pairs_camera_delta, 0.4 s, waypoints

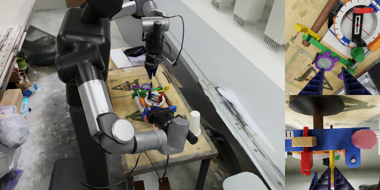R 50 60 1180, -27 -27 92, -96 19 -22, 7. L 52 -95 1258, 2 78 62, -54 53 -66, 30. Camera 905, 0 -79 -62

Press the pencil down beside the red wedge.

R: position x=+0 y=-22 z=-18 rotation rx=+0.0 ry=+0.0 rz=-0.1 grip=-7 | L: position x=+0 y=+0 z=+0 rotation rx=+0.0 ry=+0.1 rz=+0.1 grip=+1
